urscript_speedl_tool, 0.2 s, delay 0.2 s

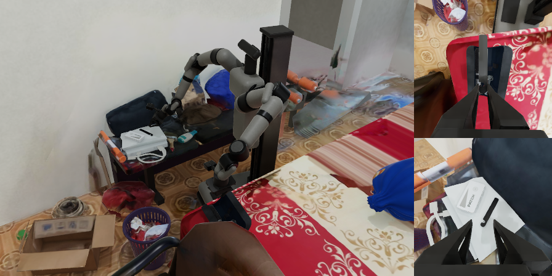R -351 1236 1965, -71 70 11, 14 -1 99, 42. L 52 1020 1087, -1 98 21, 89 -9 45, 16. Camera 1386, 0 56 83, 100 0 0

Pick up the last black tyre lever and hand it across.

speedl(in_tool([-0.049, -0.008, 0.043, -0.07, -0.02, 0.10]), a=5) # right
rq_move(136) # right
speedl(in_tool([-0.019, 0.009, 0.043, 0.00, 0.00, 0.00]), a=5) # left
rq_move(255) # left
